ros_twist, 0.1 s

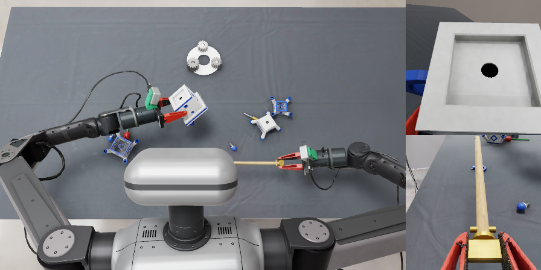R 258 -304 118, 0 95 -31, 100 -3 -8, 24. L 438 33 184, 28 -95 -13, -83 -31 46, 70. Camera 30 -19 1142, 31 -2 -95, -3 -100 1

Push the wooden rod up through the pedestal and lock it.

right_twist: {linear: {x: 0.042, y: 0.031, z: 0.016}, angular: {x: 0.16, y: 0.22, z: -0.13}}
right_gripper: {position: 0.000}
left_twist: {linear: {x: 0.027, y: 0.016, z: 0.041}, angular: {x: -0.29, y: 0.11, z: -0.09}}
left_gripper: {position: 0.028}
